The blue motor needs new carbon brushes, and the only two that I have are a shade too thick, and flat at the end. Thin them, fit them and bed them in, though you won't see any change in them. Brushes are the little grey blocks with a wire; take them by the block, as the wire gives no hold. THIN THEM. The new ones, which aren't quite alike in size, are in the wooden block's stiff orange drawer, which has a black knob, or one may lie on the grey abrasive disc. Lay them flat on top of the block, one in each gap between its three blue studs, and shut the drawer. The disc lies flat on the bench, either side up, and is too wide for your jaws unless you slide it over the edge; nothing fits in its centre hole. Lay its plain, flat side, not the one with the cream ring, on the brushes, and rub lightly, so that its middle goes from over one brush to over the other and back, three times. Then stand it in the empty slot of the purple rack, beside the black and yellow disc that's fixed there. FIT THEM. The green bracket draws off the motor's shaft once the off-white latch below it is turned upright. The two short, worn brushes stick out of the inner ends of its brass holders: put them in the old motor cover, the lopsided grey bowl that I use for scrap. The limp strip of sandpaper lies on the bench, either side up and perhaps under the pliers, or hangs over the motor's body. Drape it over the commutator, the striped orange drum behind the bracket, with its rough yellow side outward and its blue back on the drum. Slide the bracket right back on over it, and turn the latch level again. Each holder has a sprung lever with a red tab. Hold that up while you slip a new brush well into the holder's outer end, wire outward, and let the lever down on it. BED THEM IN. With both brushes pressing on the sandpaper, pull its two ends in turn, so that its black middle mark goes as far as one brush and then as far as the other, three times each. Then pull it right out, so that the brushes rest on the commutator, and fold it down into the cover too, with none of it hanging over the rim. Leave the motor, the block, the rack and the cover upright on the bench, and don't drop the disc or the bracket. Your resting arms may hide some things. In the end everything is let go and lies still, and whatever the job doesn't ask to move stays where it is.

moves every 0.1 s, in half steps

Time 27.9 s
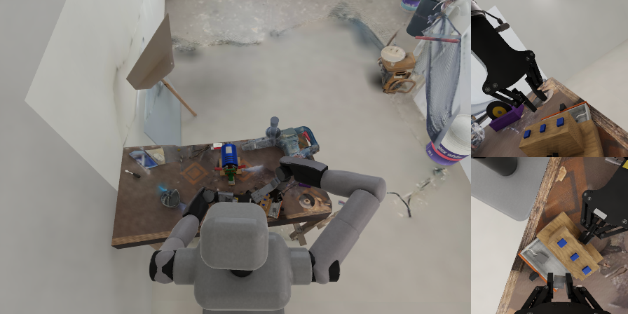C559 R535799369488599492446501584016e599692334 L523813373597524500487553416000e432763307

R464494494502426500500e465500526
R464498494502426500500e465504526
R459498488500426500500
R466508492500440500500
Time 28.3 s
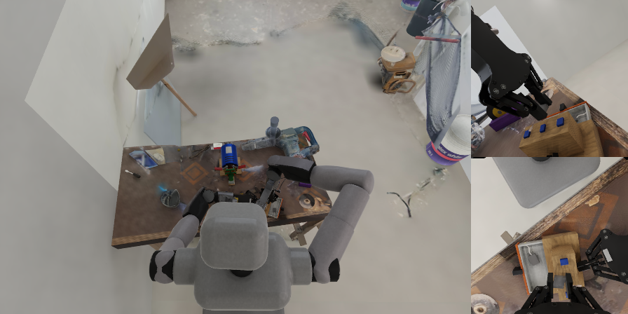C559 R529799367494599487413501550016e593692339 L523813373597524500487553416000e432763307

R472518495502452500500
R486514497502474500500
R492502496500492500500
hold
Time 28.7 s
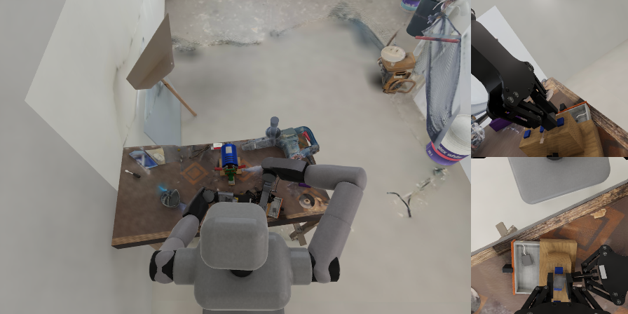C559 R526801366496599487405500530016e588693341 L523813373597524500487553416000e432763307

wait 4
R500504506
R500508508
R500512506
R500514500
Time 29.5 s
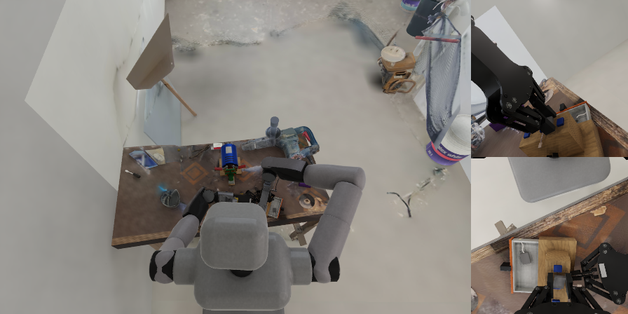C559 R526802367496599487405500530016e587693342 L523813373597524500487553416000e432763307

R500508498
hold
hold
hold
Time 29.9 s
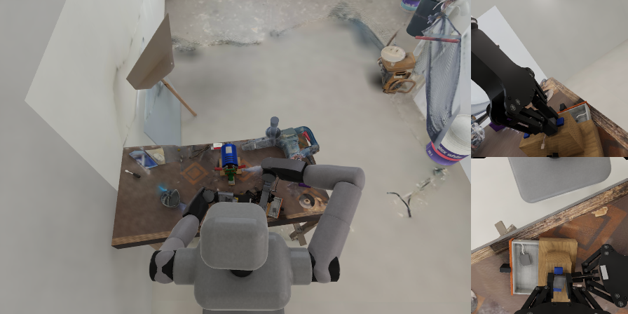C559 R526803367496599487405500530016e587694342 L523813373597524500487553416000e432763307

R500502502500500502514
R500502500500500502508
hold
hold
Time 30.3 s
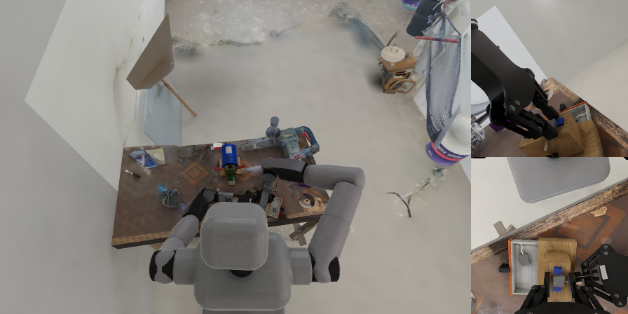C559 R526803367496599487405500530024e587694342 L523813373597524500487553416000e432763307

hold
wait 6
R500486500
R500472500
R508460502502516502500
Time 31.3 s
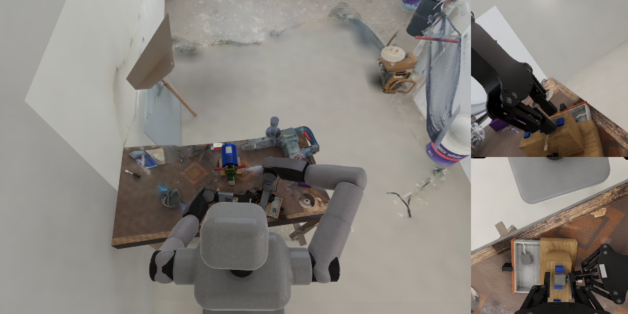C559 R526800367495599487405500532024e589692341 L523813373597524500487553416000e432763307

R516456503504534504500
R528478499504554504505
R532500495504568504505
R533516489502572504505
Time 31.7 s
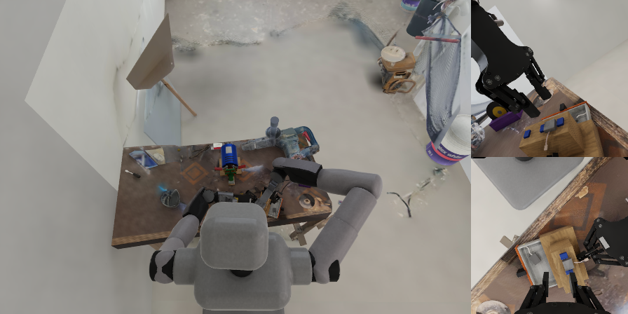C559 R532797367488599494427495568028e599692334 L523813373597524500487553416000e432763307

R531524485498572504500
R529530483496572502500
R525534485494572500500
R523538483494570498500
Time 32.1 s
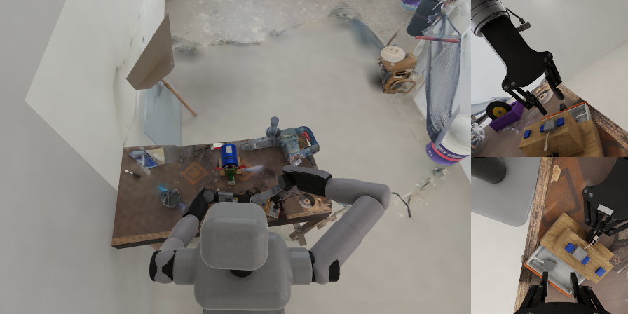C559 R538803365486599500473497596030e606698328 L523813373597524500487553416000e432763307

R521540483494572496500e521558473
R515548483494548498500e513558481
R509556484494526502500
R506536492496512500500
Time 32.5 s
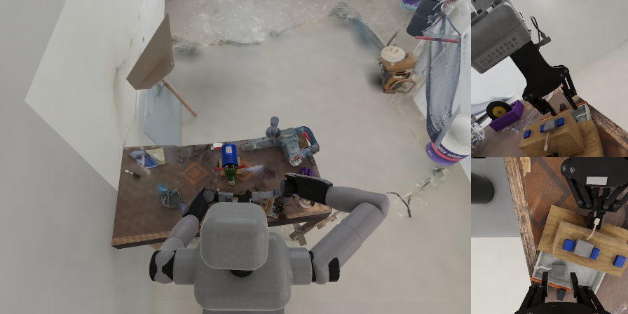C559 R541813362488599500503500600030e608707325 L523813373597524500487553416000e432763307

R502512498
hold
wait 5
R498506502
R498512504
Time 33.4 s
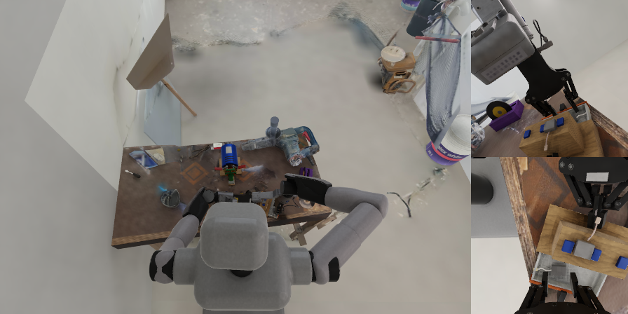C559 R541814362488599501504500600030e608708325 L523813373597524500487553416000e432763307

R498516502
R498518500
R498518500
R498518498
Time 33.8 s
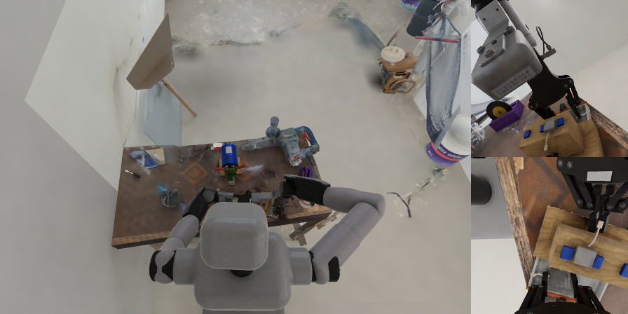C559 R541817363488599501505500600030e606710326 L523813373597524500487553416000e432763307

R498510498500498500495
R498504498500498500495
R500502500500498500494
R500502500500500500494
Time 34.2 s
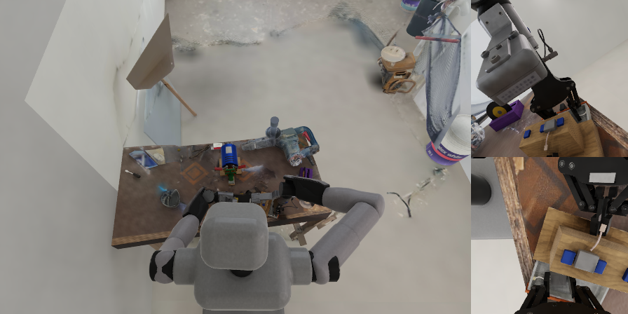C559 R540818363488599501504500600025e606710326 L523813373597524500487553416000e432763307

R502500498500500500494
R500500498500500500494
R500500498500500500494
R500500498500500500495
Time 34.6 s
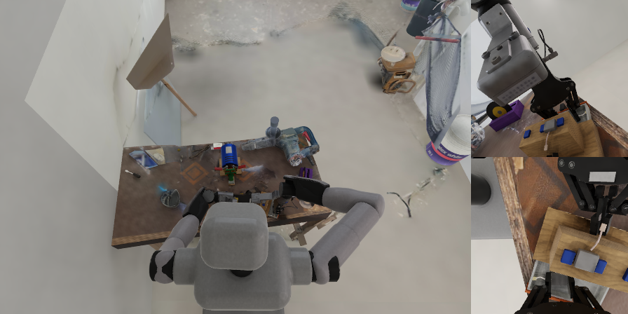C559 R541818363488599501504500600021e606710326 L523813373597524500487553416000e432763307

R500500498500500500507
hold
hold
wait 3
R502486500
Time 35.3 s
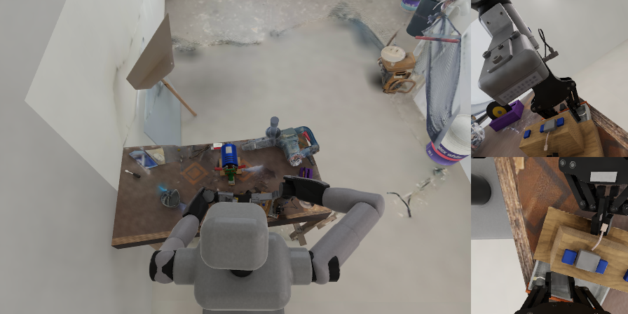C559 R541818362488599501504500600021e606710326 L523813373597524500487553416000e432763307

R504472500
R502452502500492500500
R500440504500484500500
R496440510502458500500
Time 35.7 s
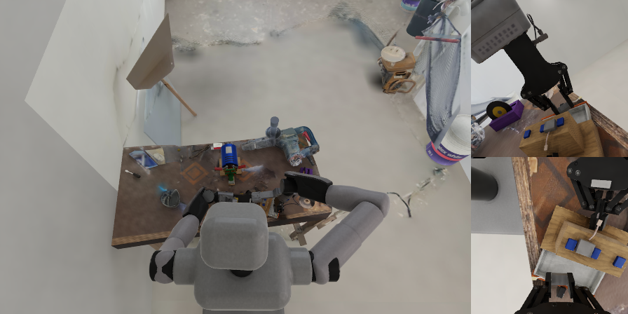C559 R541810362488599499499501600021e608705325 L523813373597524500487553416000e432763307

R495444512502436500500
R493450518502428500500
R489456524504428498500
R483468529504430498500e471482527
